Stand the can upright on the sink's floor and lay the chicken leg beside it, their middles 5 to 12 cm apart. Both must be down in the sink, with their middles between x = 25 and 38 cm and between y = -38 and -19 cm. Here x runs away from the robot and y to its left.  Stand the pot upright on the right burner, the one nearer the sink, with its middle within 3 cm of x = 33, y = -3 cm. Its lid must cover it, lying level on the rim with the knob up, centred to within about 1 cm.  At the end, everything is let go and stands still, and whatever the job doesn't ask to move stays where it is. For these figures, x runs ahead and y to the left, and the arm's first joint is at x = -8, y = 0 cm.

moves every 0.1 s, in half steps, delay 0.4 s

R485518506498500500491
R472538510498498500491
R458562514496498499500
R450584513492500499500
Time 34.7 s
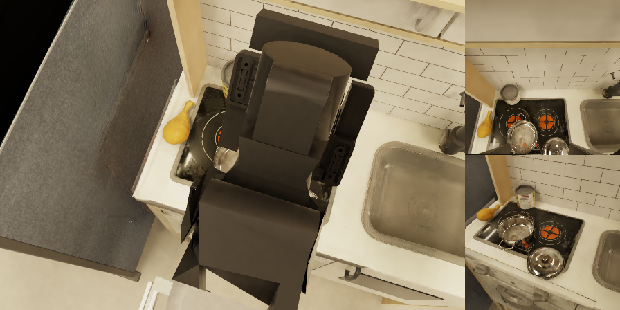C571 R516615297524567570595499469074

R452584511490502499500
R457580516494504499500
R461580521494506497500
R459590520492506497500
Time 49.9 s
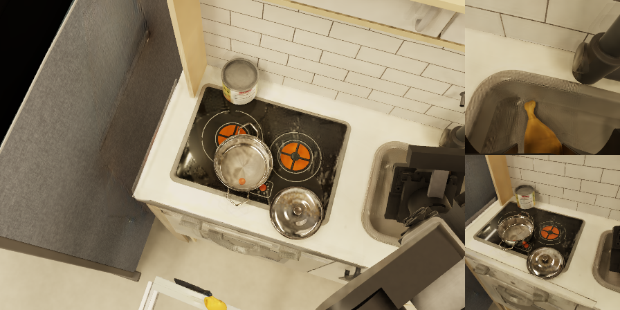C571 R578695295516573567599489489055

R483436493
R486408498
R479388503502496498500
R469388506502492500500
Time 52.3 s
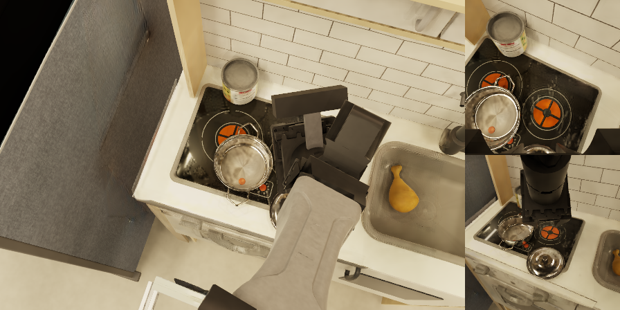C571 R524668300490583556598500517040

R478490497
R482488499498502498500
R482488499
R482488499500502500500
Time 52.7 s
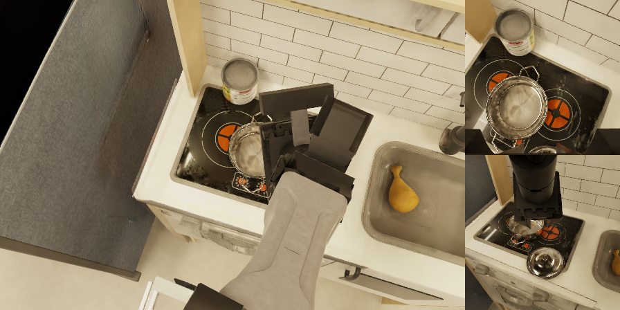C571 R520669300490584553598501518040

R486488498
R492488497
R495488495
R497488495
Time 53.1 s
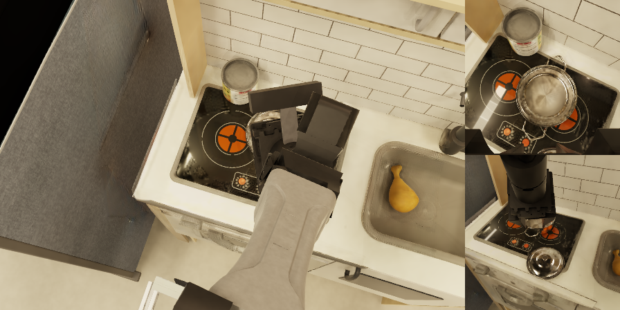C571 R517669300490585552598501519040

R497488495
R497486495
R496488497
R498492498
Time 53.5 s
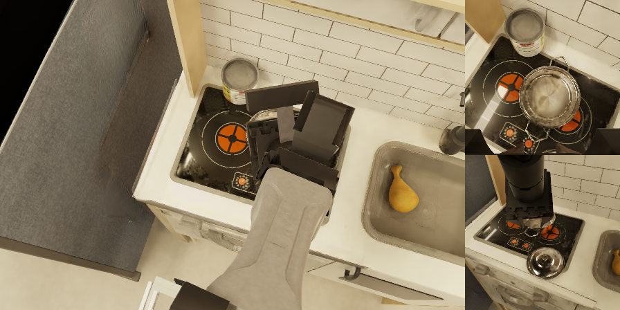C571 R516669300489585551598501519040

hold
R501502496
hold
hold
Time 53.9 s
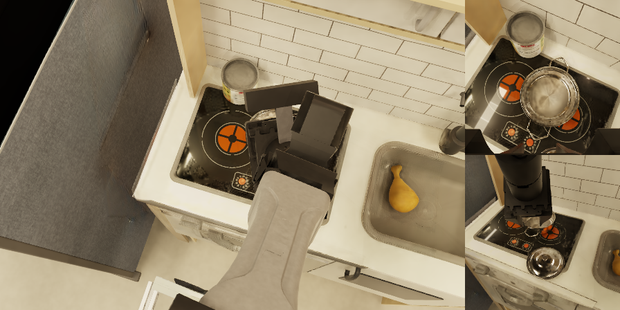C571 R516668300490585553598501518040

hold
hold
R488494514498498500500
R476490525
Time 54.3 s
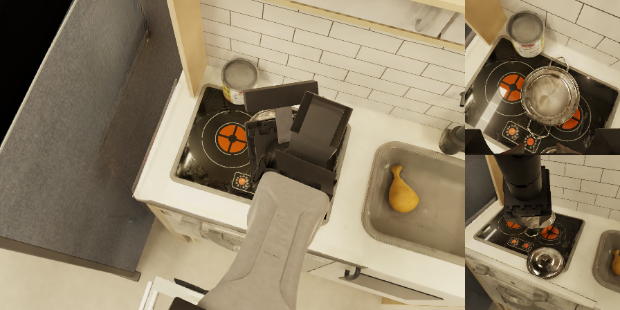C571 R516668300490585552598501517040

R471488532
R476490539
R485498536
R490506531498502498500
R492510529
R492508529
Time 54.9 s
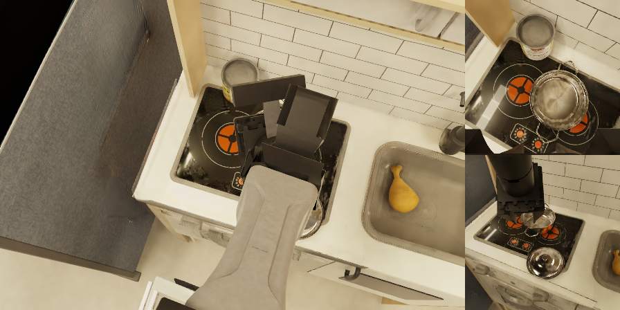C571 R512666301489585551598501519040

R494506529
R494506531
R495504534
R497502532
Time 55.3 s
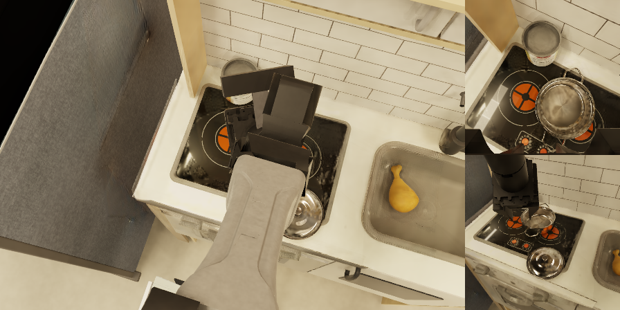C571 R509667304490586550598500519040

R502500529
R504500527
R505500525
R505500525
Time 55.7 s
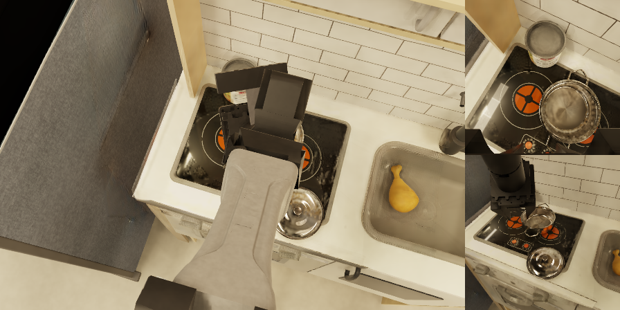C571 R507668305490587549598501519040

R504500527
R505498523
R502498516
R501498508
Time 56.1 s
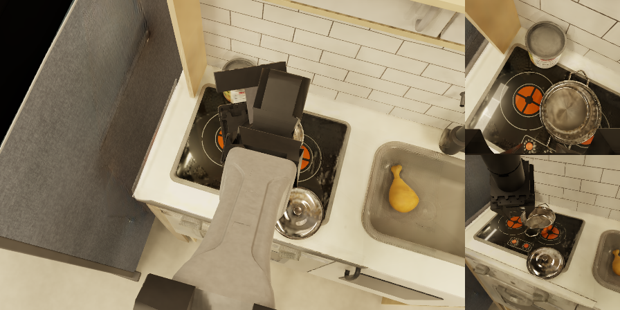C571 R507668305490587549598501519040

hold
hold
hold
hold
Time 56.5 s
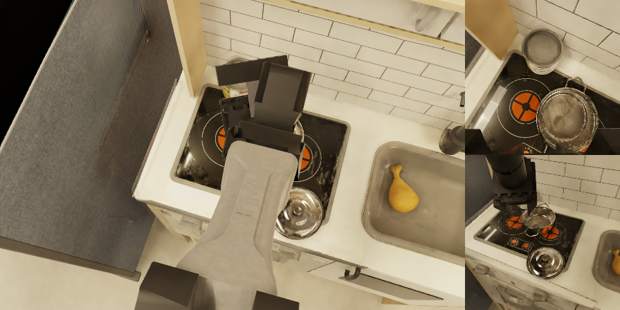C571 R508668308491586551598500519040

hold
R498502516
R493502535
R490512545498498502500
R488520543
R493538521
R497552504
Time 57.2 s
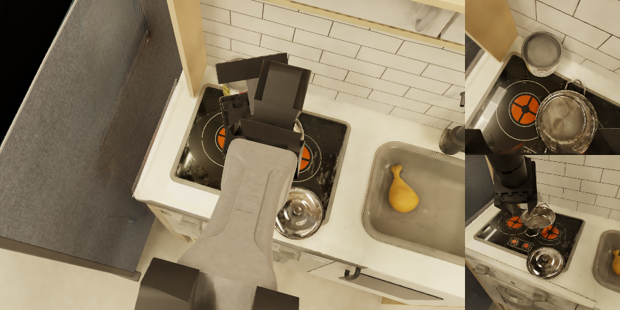C571 R508668310491585551598500519040

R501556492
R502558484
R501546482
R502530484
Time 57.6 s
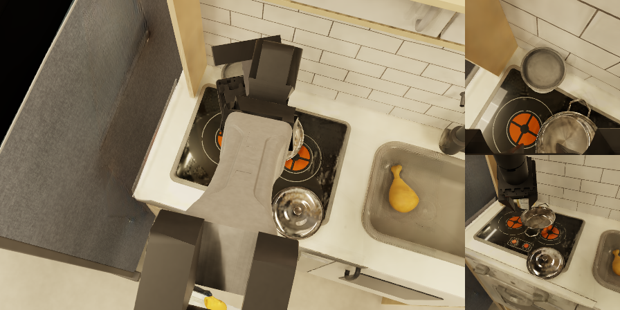C571 R506671317489586550598500520040

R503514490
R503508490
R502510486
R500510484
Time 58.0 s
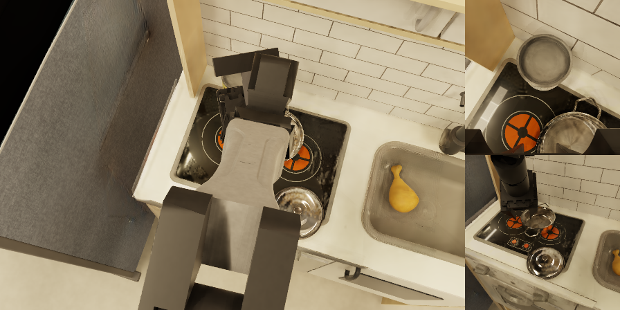C571 R506678317489586550598501520040

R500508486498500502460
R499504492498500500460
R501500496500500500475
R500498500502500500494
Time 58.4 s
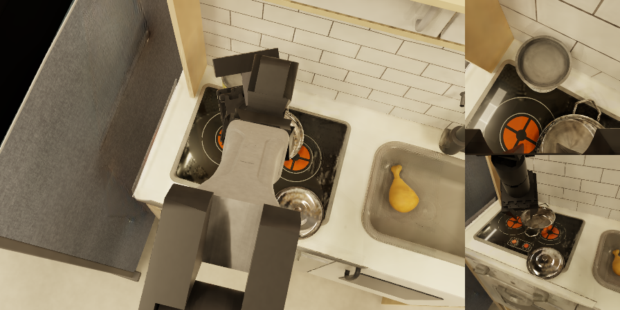C571 R506679317490585551598500520040

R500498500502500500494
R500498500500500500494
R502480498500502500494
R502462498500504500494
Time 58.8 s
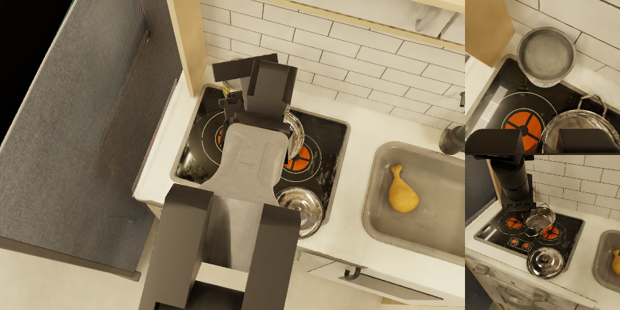C571 R506680316489586550598501520006

R508456501500514500494
R513448508502522500494
R520456517504534499494
R525464522504542499494
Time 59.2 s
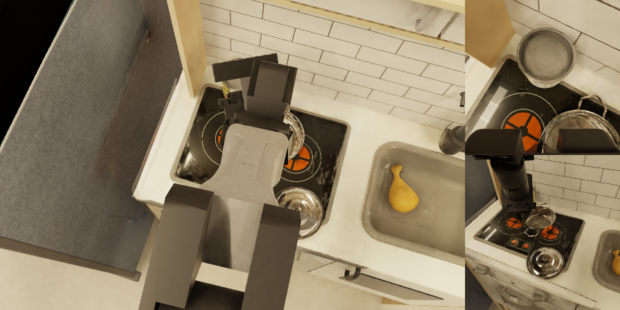C571 R506680316489586550598501520006

R529478520504546499494
R527484520505544497494
R523486521507532497494
R519490521507524497494
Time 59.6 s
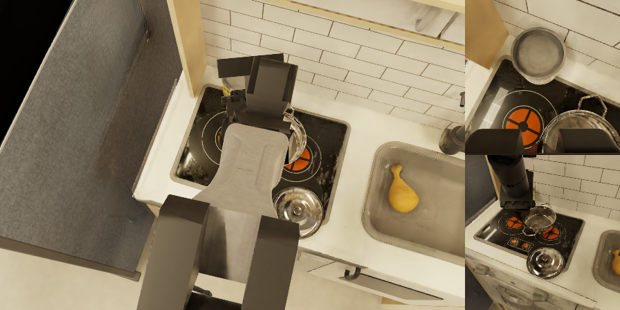C571 R506677314493587549599502510006

R518496519507516497494
R516500514507512497494
R517506510504512499494
R517514507504512499494
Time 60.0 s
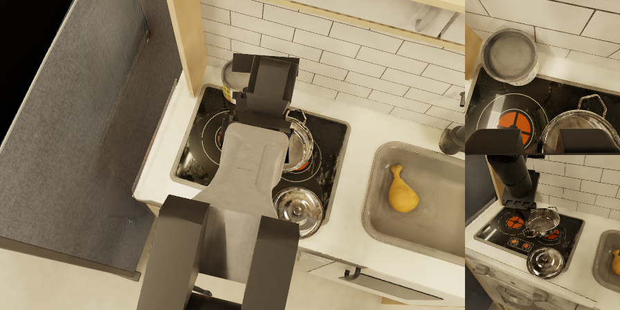C571 R509677314502588548600501493006

R516516502502510498494
R512514502500506498494
R508510501
R507506505
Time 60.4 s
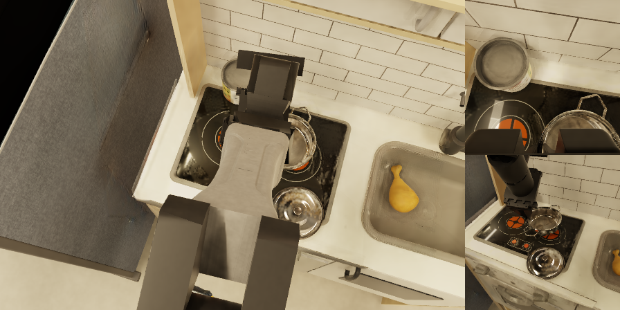C571 R510677316506586551599501487006

R507506505
R506506503
R506506503
R504502503
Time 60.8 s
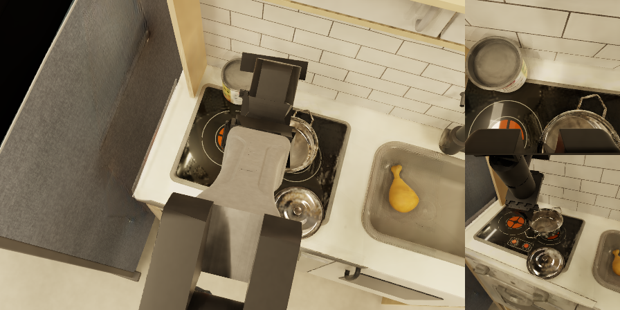C571 R511678315507586551599500485006

R504500503
R503498505
R501498504
R499498504
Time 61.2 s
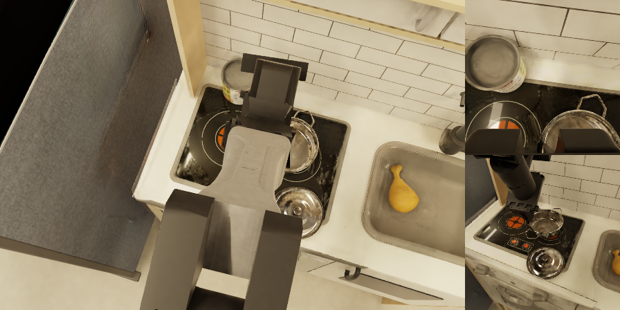C571 R511679315508586550599500484006

R499498504
R499496504
R499496504
R499496504
R499496504
R499496504
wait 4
R498500498500500502521
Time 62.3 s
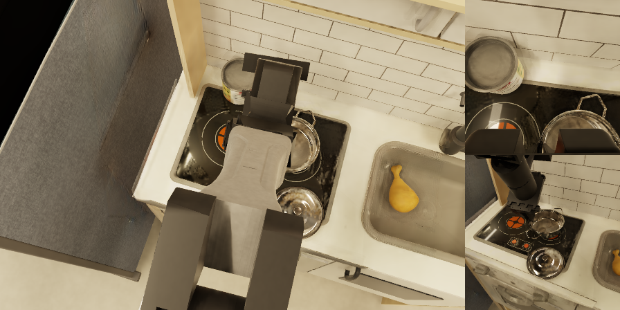C571 R512679316509586551599500483006

R498500498500500502521
R500500498500500500519
hold
hold
hold
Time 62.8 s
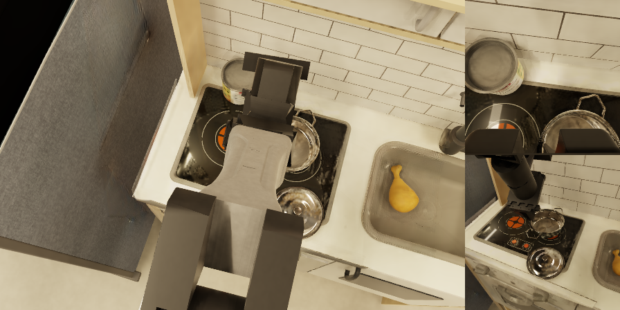C571 R512679316509586551599500483007

hold
hold
R498480498
R498458498
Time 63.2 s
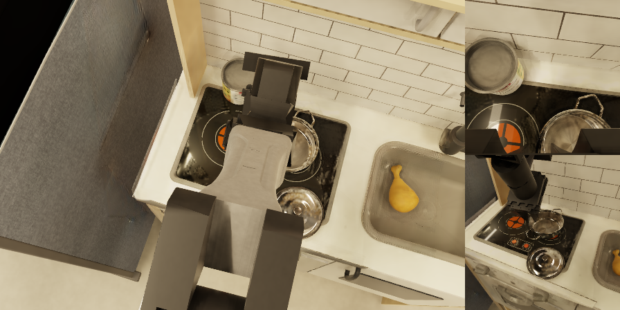C571 R512679316509586551599500483026

R504440486500502500500
R508422475500504500500
R515422452502506500500
R522432432500508500500
R516458432496508501500
R512486413493506503500
R510502402494504501500
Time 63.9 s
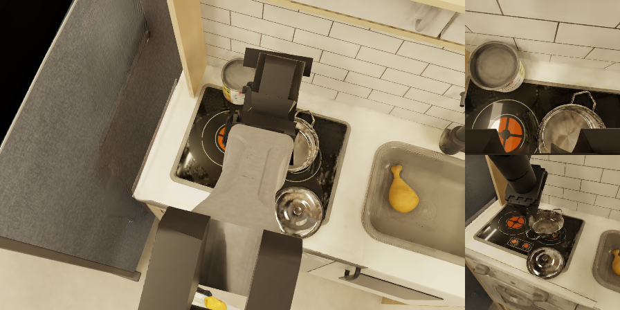C571 R513672314509586551598500482026

R514506391498504502500
R520504400507504497520
R520506418515500496520
R517510436517498494510
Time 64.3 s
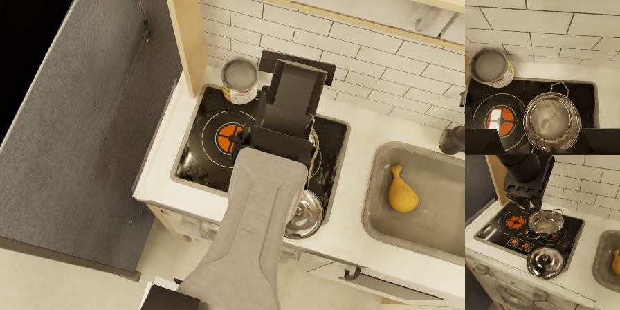C571 R517664309513584553597500477026

R513508453517496494500
R510504469515494494500
R509500479515492494500
R508500483511492495500
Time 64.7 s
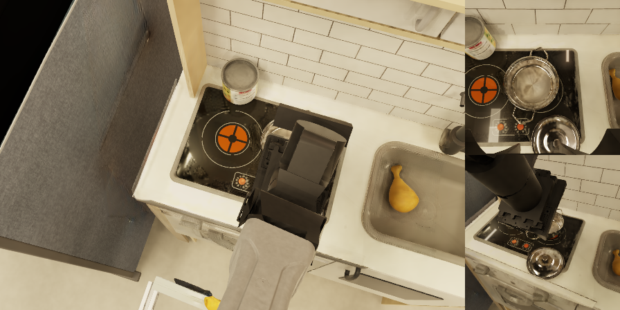C571 R520666289516584552595500470048

R504502484508492497500
R502504484507492497500
R498504484507492497500
R498504484505492497500
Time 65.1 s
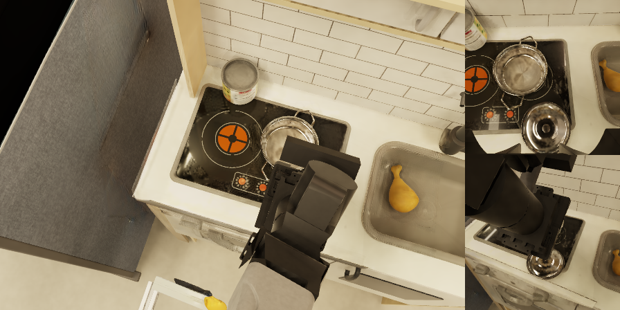C571 R523668282518581556595500469047

R500504484504494499500
R500504488504494499500
R497502492504494499500
R493502495502494498500
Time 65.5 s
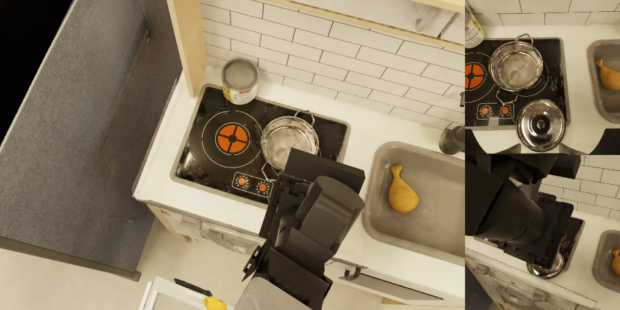C571 R524669280518579558595500469047

R494500497502494498500
R494500497502494498500
R494500497502494498500
R494500497
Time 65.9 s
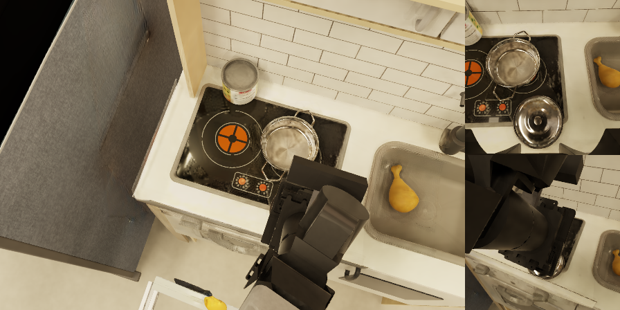C571 R525669278518579558595501469047

hold
hold
hold
hold
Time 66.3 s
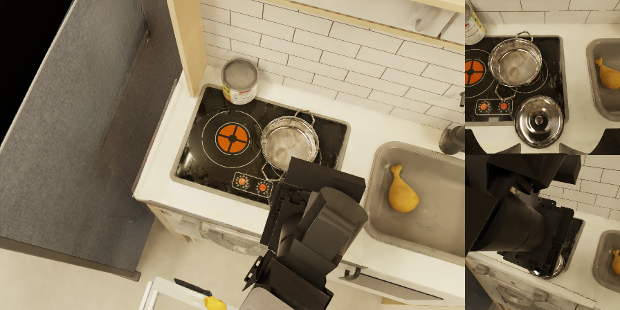C571 R524669278518579559596501471047

R506500517
R511502536
R515508553
R521508564
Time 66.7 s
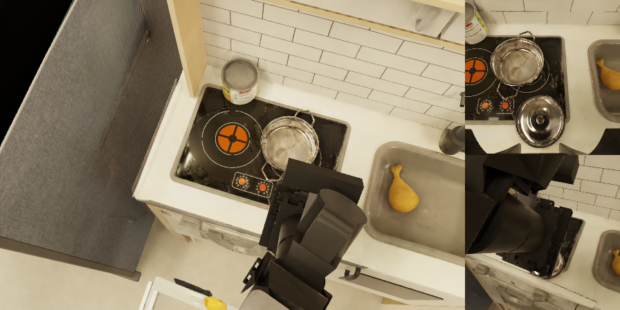C571 R524669278517578560596500472047

R519500553505504497500
R517508537505506497500
R513518522505506497500
R510528516502506498500
R505524511
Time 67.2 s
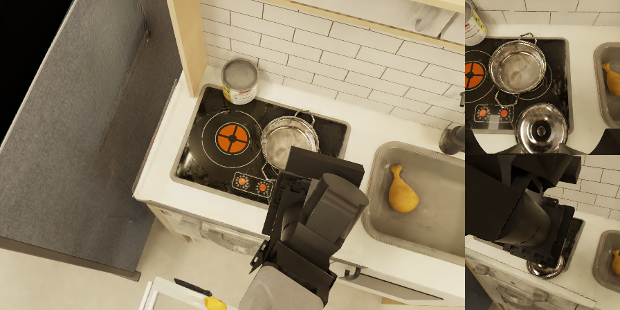C571 R525672283515579559596501474047

R502524502
R500522500
R498526498
R497530493496504501500
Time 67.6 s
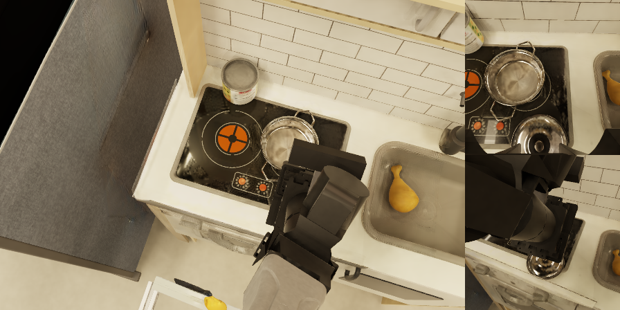C571 R527674286516577561596501473047

R499530494496504501500
R499528496496504501500
R500520498
R500516498
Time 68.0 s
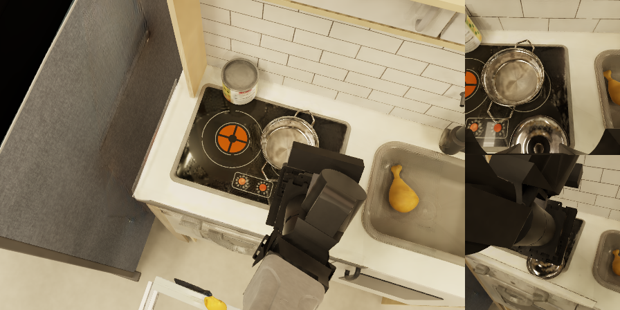C571 R527676286517577562596500473047

R500512498
R501512496496504501500
R499514494496504501500
R499514494496504501500
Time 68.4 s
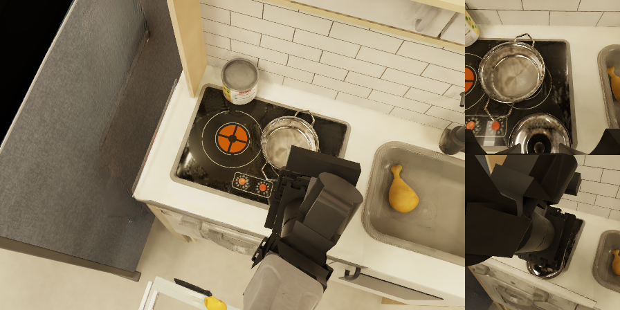C571 R526678286517577562596500473047

R499512496496504501461
R498508498496504501461
R500502500498502500476
hold
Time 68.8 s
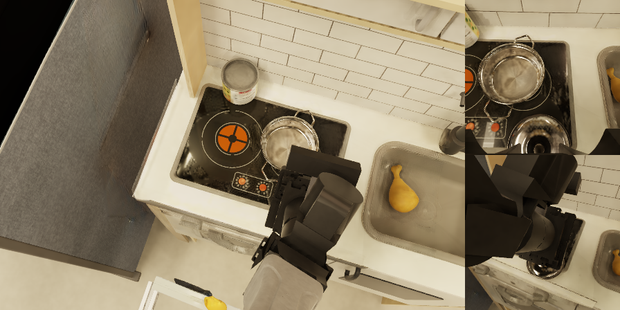C571 R527679286517577562596500473047

hold
hold
hold
hold
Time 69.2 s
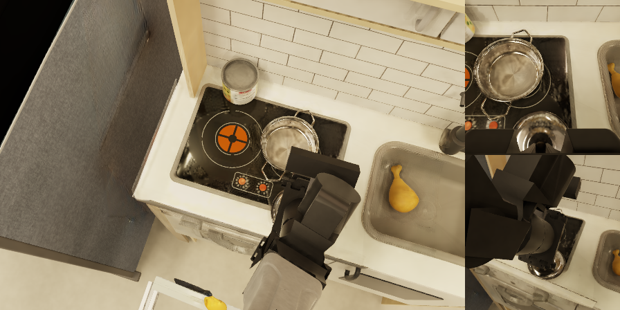C571 R526680286518578560596500472011

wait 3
R500476500
R500454500
R500430502
R501412506
R498410514508500499500
R494420515510500499500
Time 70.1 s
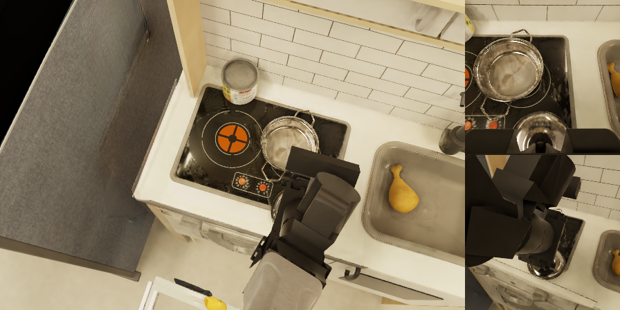C571 R526679285518578559596500471011

R486440530512500500500
R483452546512500500500
R484468568508500501500
R490480585502502502500
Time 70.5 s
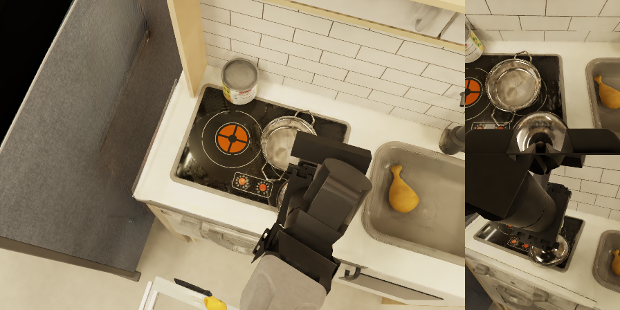C571 R528667288520576562596499471011

R494494584497504504500
R496510572493504505500
R496518556491504505500
R497522548492504503500
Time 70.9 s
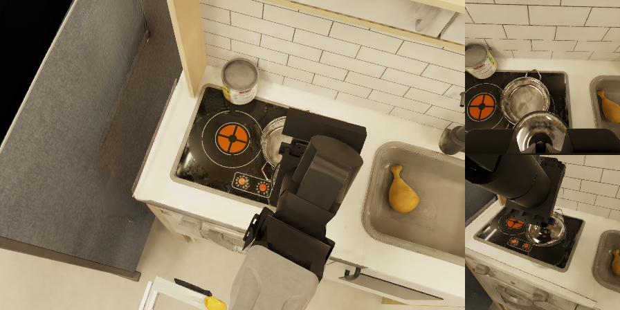C571 R525660296519573566596499473011

R497516534493504503500
R497516522
R500516514
R500518514500502502500
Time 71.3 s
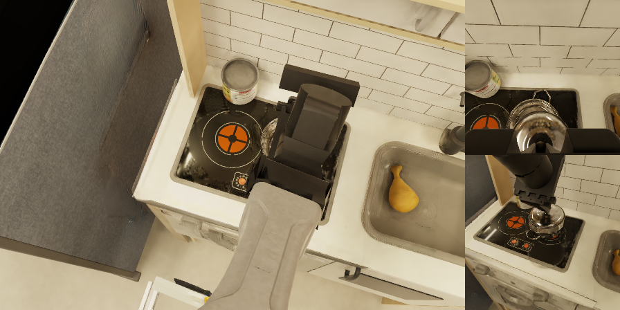C571 R524663308518575563596499473011

R501514518
R501506520
R503500523506500499500
R505498523508500499500
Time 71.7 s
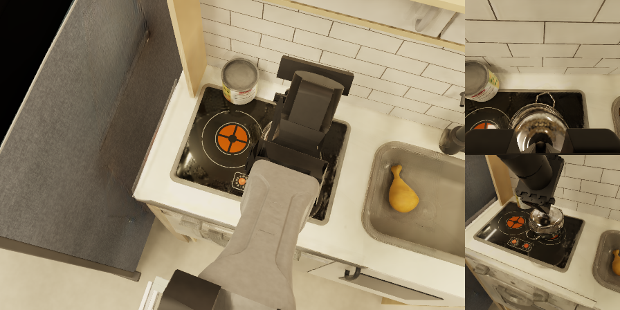C571 R523667311518578559596499472011

R505502523508500499500
R505502519508500499500
R503498519508500499500
R504494517508500499500
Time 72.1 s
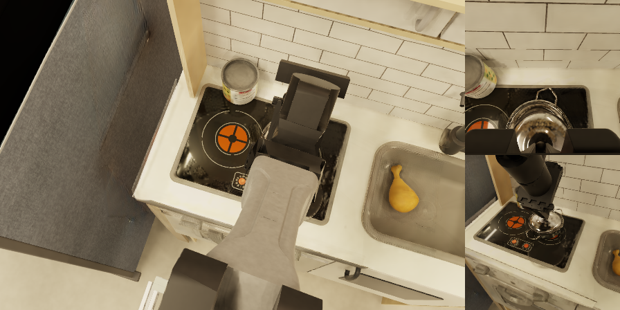C571 R523670311518580557596499471011

R502494514506500499500
R500496512
R501496510
R501496510
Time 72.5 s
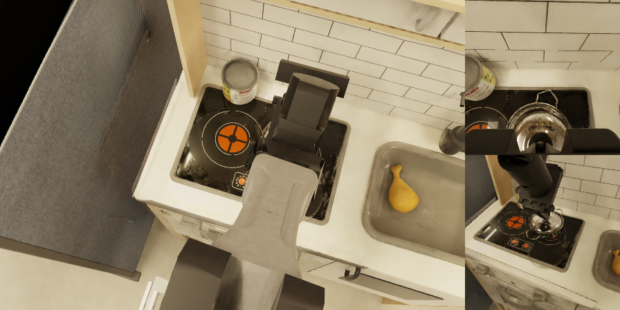C571 R523671312518580558596499471011

R501496506
R501498504
hold
hold
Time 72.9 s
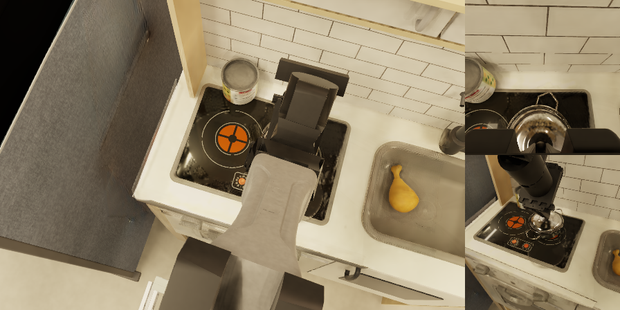C571 R523671313519579559596499471011

hold
hold
R496500501
R493500503
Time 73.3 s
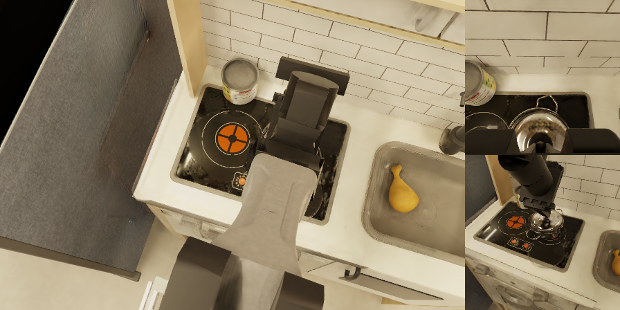C571 R523671313519578560596499471011

R493500503
R494500501
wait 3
R500498500500500500519
R500498500500500500519
R498498500500500500513
